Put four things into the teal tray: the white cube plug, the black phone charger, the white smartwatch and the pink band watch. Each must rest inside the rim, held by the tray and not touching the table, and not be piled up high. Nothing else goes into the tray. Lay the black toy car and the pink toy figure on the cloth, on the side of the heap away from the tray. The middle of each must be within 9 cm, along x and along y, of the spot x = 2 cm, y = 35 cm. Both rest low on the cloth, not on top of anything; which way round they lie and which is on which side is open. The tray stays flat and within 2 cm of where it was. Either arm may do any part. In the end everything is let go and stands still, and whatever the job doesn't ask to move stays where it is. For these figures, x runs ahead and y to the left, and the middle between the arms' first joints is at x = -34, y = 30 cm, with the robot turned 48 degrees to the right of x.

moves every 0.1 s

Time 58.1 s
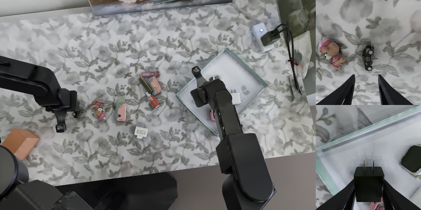C580 R542731298497600508592500540041e555646226 L418717288500600500400500493039e362627311

R496513503
R496510500
R496508499
R496508500
R496508500
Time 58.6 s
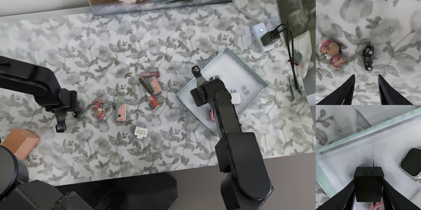C580 R542731299497600508592500540041e555647227 L418717288500600500400500493039e362627311

R496508500
R495506500
R498503500
hold
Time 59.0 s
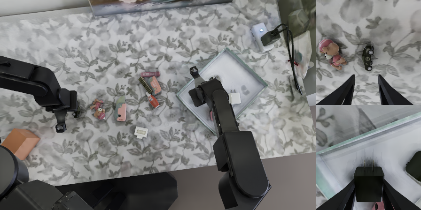C580 R541733299498600507591499541041e553648228 L418717288500600500400500493039e362627311

hold
hold
R499500500500499500518
R499500500500499500518
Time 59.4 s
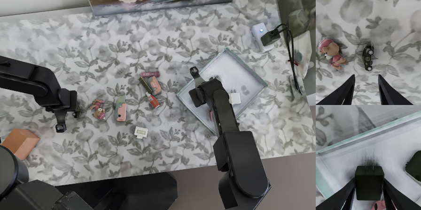C580 R541733298498600507591499541051e553648228 L418717288500600500400500493039e362627311

R500500501500500500513
R500500500
hold
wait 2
R499491500
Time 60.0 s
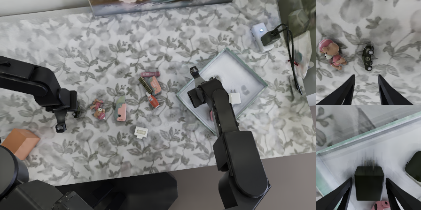C580 R541734298498600506591499541058e554647228 L418717288500600500400500493039e362627311

R500482500
R499467500
R501454502
R505454501
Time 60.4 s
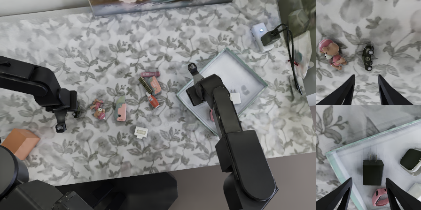C580 R539723299498600505591499542058e555642227 L418717288500600500400500493039e362627311

R505460501
R502473499
R501480499
R503488498
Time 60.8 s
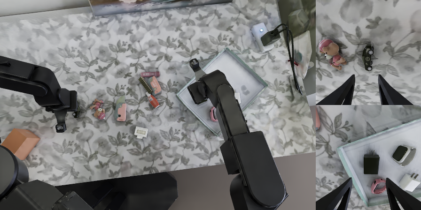C580 R539714299498600506590499543058e558637225 L418717288500600500400500493039e362627311

R505491499
R505493499
R505493499
R505493499
R505493499
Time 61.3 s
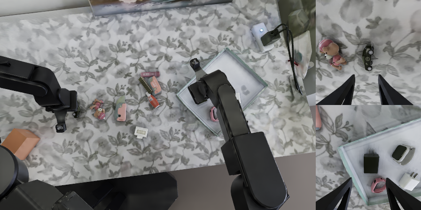C580 R539714299498600506590500543058e558637225 L418717288500600500400500493039e362627311

R504495499
R501498500
hold
hold
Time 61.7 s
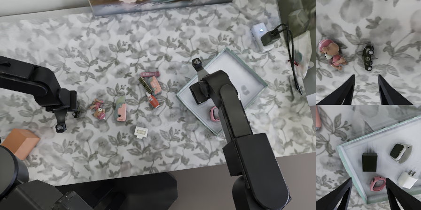C580 R540713299498600507591499542058e559636224 L418717288500600500400500493039e362627311

hold
hold
hold
hold
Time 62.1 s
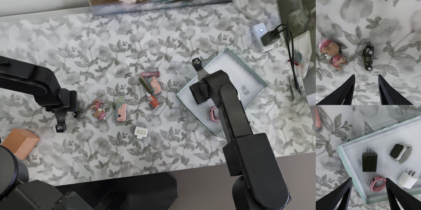C580 R540713299498600507591499542058e559636224 L418717288500600500400500493039e362627311

hold
hold
hold
hold
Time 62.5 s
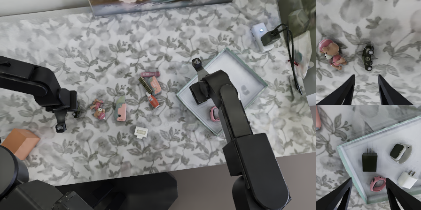C580 R540713299498600507591499542058e559636224 L418717288500600500400500493039e362627311

hold
hold
hold
hold
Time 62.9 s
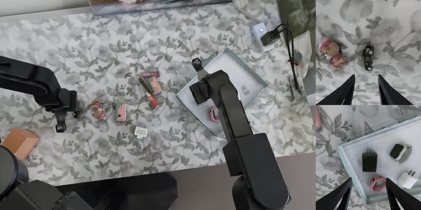C580 R540713299498600507591499542058e559636224 L418717288500600500400500493039e362627311

done
